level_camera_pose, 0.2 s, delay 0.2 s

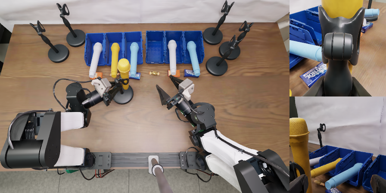R 72 567 233, -62 -7 78, 78 10 62, 66. L -126 667 261, 79 22 57, 59 -1 -81, 25. Camera 791, -1 95 30, 100 1 0
R518642308438493578578510562066 L468667315579522557559499419025

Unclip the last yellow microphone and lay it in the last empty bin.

L469664314579521557558500419000
